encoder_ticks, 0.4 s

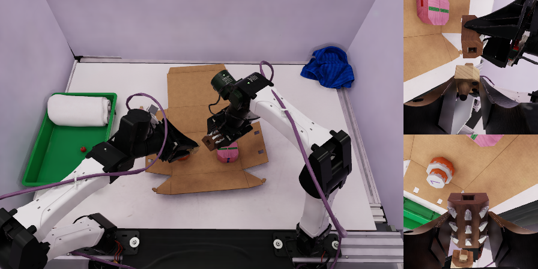R joints 38 106 102 -75 -5 89, 277 -30 172, 10 18 -98, -76 -62 -19, 46. L joints -36 61 46 -16 18 -72, 226 47 214, 51 -71 -49, 17 -47 87, 29. Camera -178 9 943, 52 1 -85, 1 -100 0
2485,3258,3214,1191,1990,3057,46,1643,2743,2574,1865,2252,1224,29

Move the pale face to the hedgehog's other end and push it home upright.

2495,3280,3250,1138,2009,3144,2,1634,2764,2577,1886,2238,1210,0
